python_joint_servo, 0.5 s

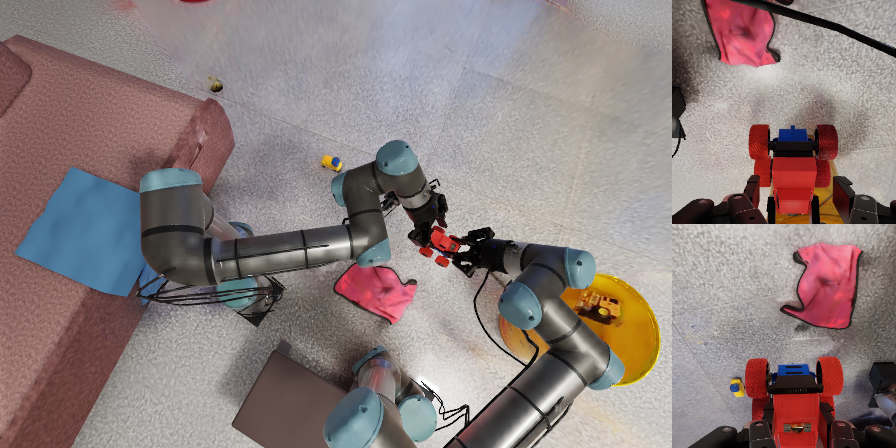R joints 73 -103 100 -76 -56 -110, 417 -142 488, -1 58 -82, -100 0 1, 38. L joints 44 -92 99 -124 -114 38, 418 -88 504, 0 -58 -82, 100 0 0, 63. Camera 76 3 1386, 24 16 -96, 56 -83 0
right.servo_j([1.278, -1.793, 1.754, -1.323, -0.983, -1.928])
right.gripper.move(0.038)
left.servo_j([0.770, -1.601, 1.721, -2.165, -1.988, 0.669])
left.gripper.move(0.063)

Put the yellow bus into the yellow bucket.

right.servo_j([1.048, -1.735, 1.634, -1.237, -1.203, -2.167])
right.gripper.move(0.000)
left.servo_j([1.059, -1.651, 1.854, -2.134, -2.088, 0.924])
